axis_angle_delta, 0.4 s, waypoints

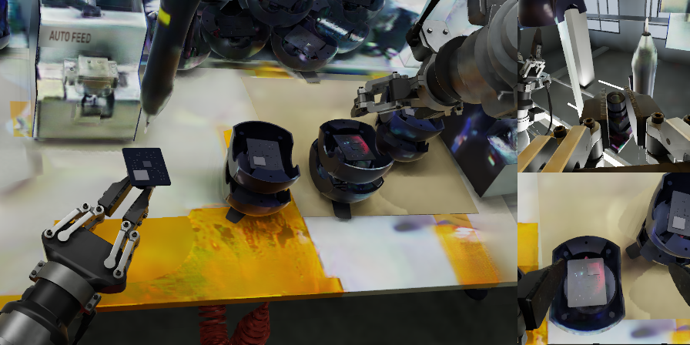R 617 -285 114, 49 -4 -87, -3 -100 3, 88. L 513 36 112, 74 -62 26, 64 77 0, 15. Camera -5 216 737, 61 -35 -71, -23 -94 27

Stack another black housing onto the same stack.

right position: -2.0 3.0 -0.6; rotation: -0.10 0.09 0.99 3.9
left position: 0.0 0.0 0.1; rotation: 0.63 -0.78 0.00 0.3; gripper: 0.0
